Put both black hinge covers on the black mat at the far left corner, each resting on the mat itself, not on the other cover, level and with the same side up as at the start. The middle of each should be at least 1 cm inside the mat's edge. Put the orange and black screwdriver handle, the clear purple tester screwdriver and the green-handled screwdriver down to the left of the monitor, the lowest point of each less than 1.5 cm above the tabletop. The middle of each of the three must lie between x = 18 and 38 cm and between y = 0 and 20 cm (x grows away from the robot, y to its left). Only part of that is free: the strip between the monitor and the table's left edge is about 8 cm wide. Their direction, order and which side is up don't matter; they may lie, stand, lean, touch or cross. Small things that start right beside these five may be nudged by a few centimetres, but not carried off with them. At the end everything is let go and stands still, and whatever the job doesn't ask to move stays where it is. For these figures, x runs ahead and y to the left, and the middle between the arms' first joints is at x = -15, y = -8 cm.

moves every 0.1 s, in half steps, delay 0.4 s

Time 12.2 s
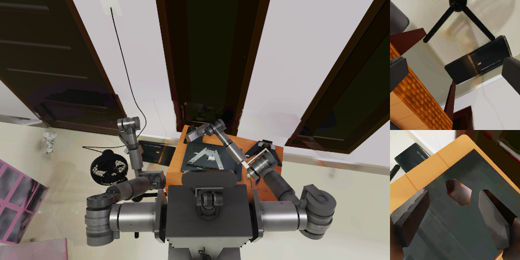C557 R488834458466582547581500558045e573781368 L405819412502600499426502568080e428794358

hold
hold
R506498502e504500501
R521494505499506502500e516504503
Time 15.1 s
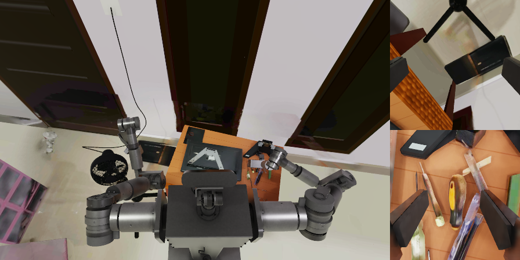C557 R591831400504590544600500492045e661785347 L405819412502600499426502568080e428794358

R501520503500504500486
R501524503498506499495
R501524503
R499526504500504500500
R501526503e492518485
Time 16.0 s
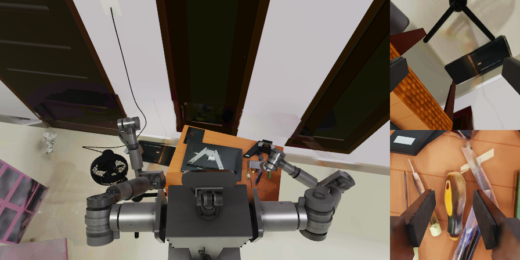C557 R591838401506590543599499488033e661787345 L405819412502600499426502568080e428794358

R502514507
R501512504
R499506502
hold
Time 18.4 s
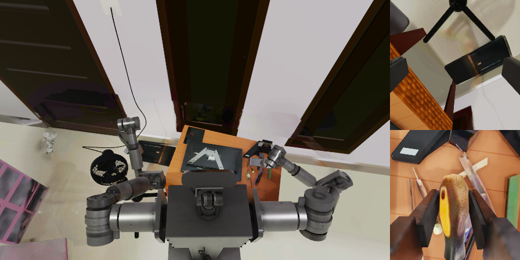C557 R592830403507590543599499487024e658788347 L405819412502600499426502568080e428794358

R499492502
hold
hold
hold
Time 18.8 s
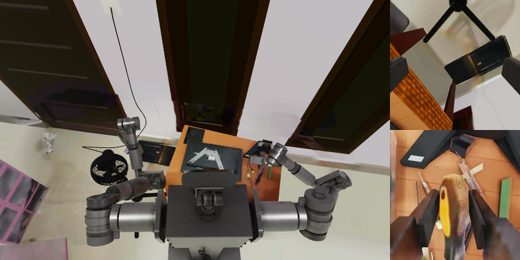C557 R592826403507590543599499487024e657787349 L405819412502600499426502568080e428794358

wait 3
R489502507499498502490e495502503
R460504525498494506490e475506517
R416504548501490511490e444512534
R374504567501486515490e414516549
R337502576501482515490e387516559
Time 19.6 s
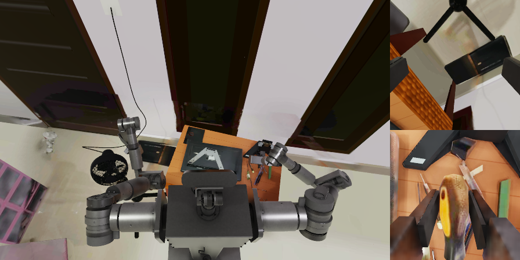C557 R591826403506590543599499487024e654788351 L405819412502600499426502568080e428794358

R308502577501478515490e363512562
R282498570503474516490e346504558
R268496557504472514490e336496548
R261494538505470510490e327486537
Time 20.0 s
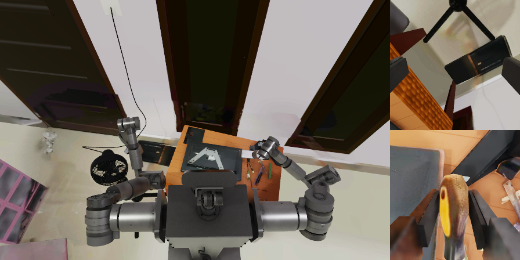C557 R568826417493590543600509496024e639790358 L405819412502600499426502568080e428794358

R263492520509470505490e327476524
R274490500509470503490e336470510
R294490484510470501490e349466498
R323490474509474497490e369466488
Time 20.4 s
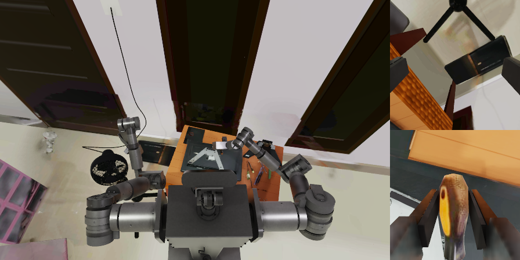C557 R523826431477587543597518516024e609789367 L405819412502600499426502568080e428794358

R355490468509478497490e389468484
R392490470509482499490e421476484
R437496479505490497490e453484489
R475498492e480492496
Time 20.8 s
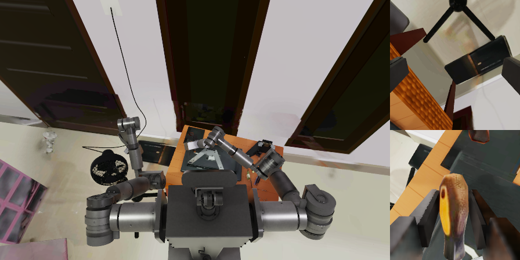C557 R482825430468584544592516536024e580784368 L405819412502600499426502568080e428794358

R492498497
hold
hold
hold
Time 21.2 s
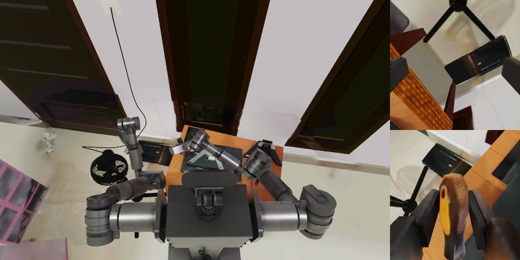C557 R467824426465582545589513544024e567780366 L405819412502600499426502568080e428794358

R499510502
R499522502
R499528502
R499530502e494518479
R497530501e493520477
R495530496
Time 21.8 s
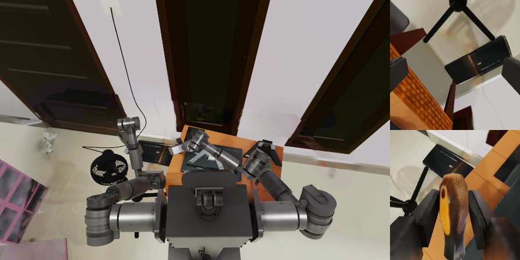C557 R467825427465582546589513544024e567781365 L405819412502600499426502568080e428794358

R498528499
R499530502
R497530501
R497528501
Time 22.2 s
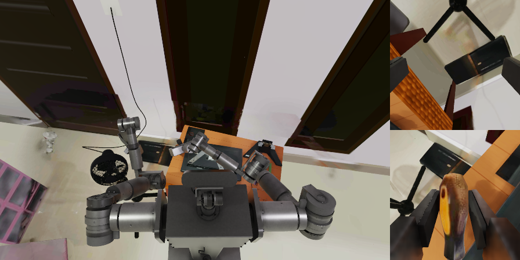C557 R466831428465582546589512545024e566783363 L405819412502600499426502568080e428794358

R497526501
R497522501
R497518501
R500514500e496508488
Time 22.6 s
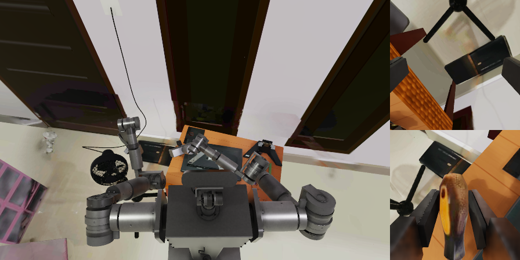C557 R466837429465582546589513544024e565784361 L405819412502600499426502568080e428794358

R500508500499500502514e497508489
R497504497497500501510
hold
hold
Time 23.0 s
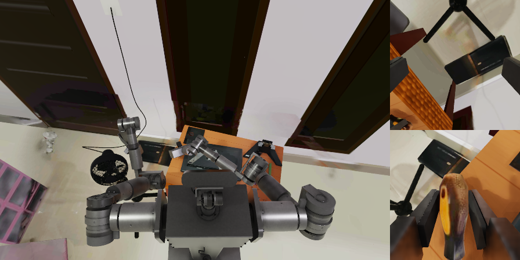C557 R466841429466582546589512545024e564785360 L405819412502600499426502568080e428794358

hold
hold
hold
R504492495
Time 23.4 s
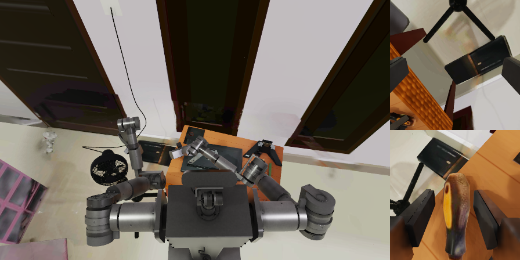C557 R465842429465582545588513545034e564785359 L405819412502600499426502568080e428794358

R508484490
R508478488
R510480491
R510480491
R510478491
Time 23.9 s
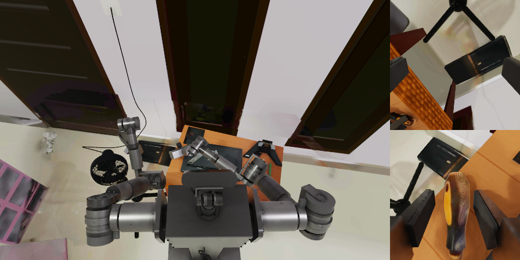C557 R466840428465582545588513545034e564786359 L405819412502600499426502568080e428794358

R510478491499500502508
R507478492499500502508
R509478492
R506476494
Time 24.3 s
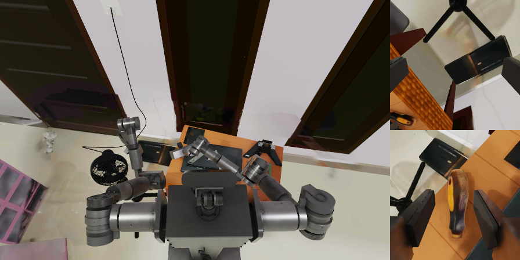C557 R468835425465582545588513545034e567786360 L405819412502600499426502568080e428794358

R506476496
R504476495
R503486497
R500496500
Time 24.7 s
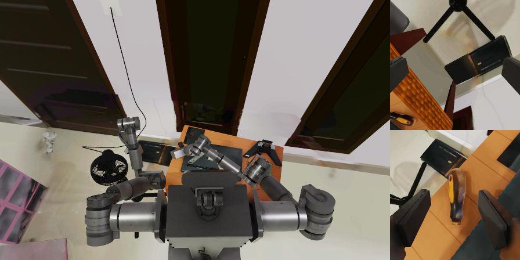C557 R469831423465582545588513545042e568787360 L405819412502600499426502568080e428794358

hold
hold
R508498501500502500500e506502502
R533498503497506501500e525506508
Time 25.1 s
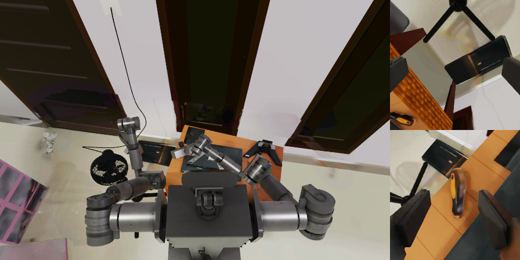C557 R470828422465582545588513545042e569787361 L405819412502600499426502568080e428794358

R566498503492512504500e552512515
R602496503489518503500e580516520
R630496497487520502500e601518521
R652498486485522501500e620518519
R674500472486522497500e635516514
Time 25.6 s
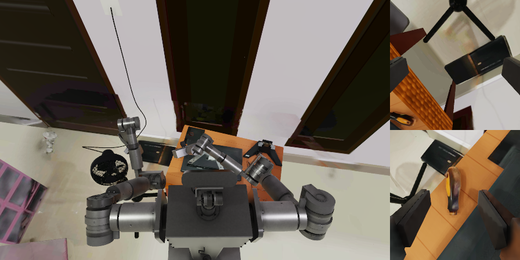C557 R476827422465583544590516541042e576788363 L405819412502600499426502568080e428794358

R689500458487522494500e644510504
R697502442487522489500e647504495
R699506428488522485500e646498486
R694506420491520484500e641492476
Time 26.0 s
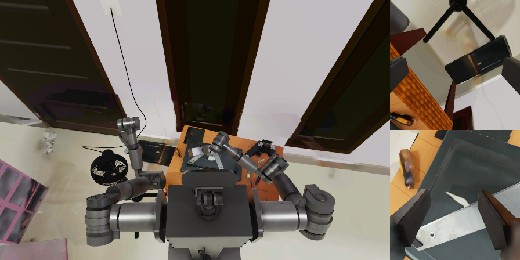C557 R505826417471587539595520524042e597791366 L405819412502600499426502568080e428794358

R683506414494518481500e630488470
R667504419494516479500e612484468
R638502428496512482500e591484469
R603502446498508487500e568488472
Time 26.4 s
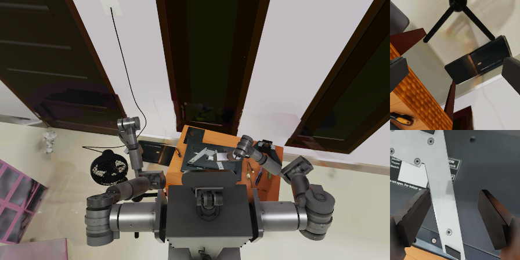C557 R545826401485593533599514508042e625791364 L405819412502600499426502568080e428794358

R561502468499504491500e542492480
R525500487e518496491
R507500498
hold
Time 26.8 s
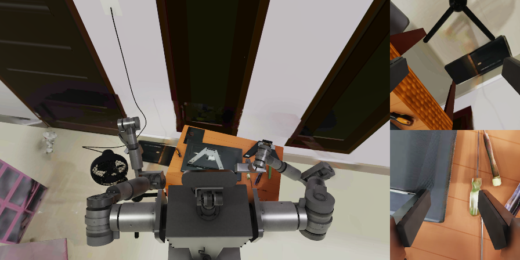C557 R573827386499595531600501499042e643788359 L405819412502600499426502568080e428794358

hold
hold
hold
R500510500500500500485
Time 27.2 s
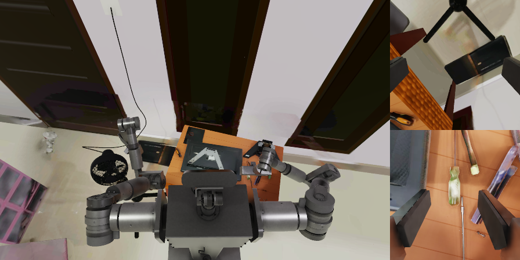C557 R577827384501595530600499498042e647788357 L405819412502600499426502568080e428794358

R499522502500500500485
R500528500500500500495
R501528498e502518475
R501528498e503520473
R499530497
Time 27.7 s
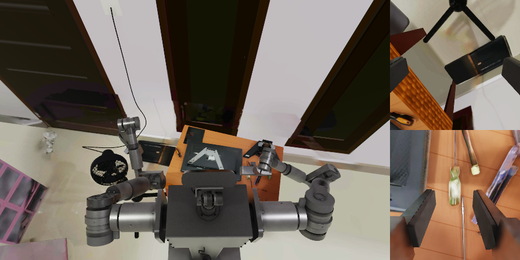C557 R576828385501595531600500498029e647789356 L405819412502600499426502568080e428794358

R500528500
R502528501
R502528501
R502528501
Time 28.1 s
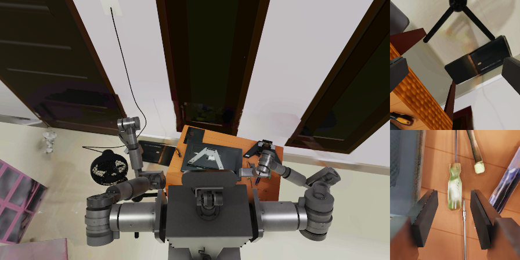C557 R576834385501595531600500498028e648791352 L405819412502600499426502568080e428794358

R502524501
R503522499e499516478
R500518500e497516478
R499516497
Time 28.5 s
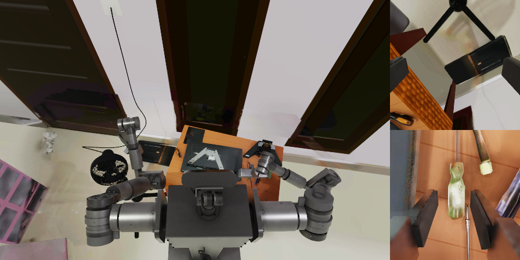C557 R576840385500595531600500498028e649793349 L405819412502600499426502568080e428794358

R498508499
hold
R500500500500502500481
R500500500500502500481
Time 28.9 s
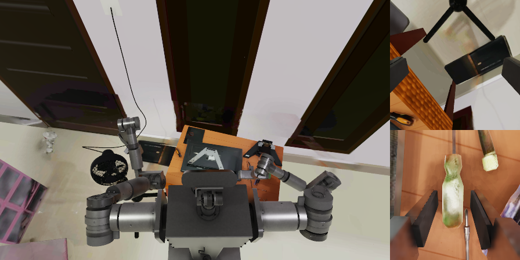C557 R576844385501595531600499498028e649795346 L405819412502600499426502568080e428794358

R500500500500500500492
R500500500500500500493
R500500500500500500493
R500490500
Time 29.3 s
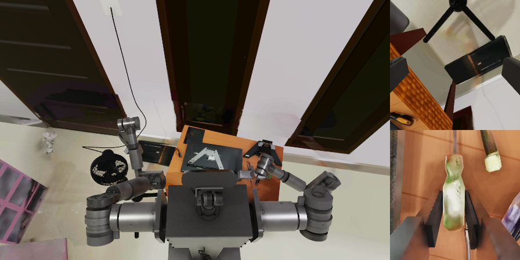C557 R576844385501595531600500497017e649795346 L405819412502600499426502568080e428794358

R500480500
R499474502
R499472502
R499472502
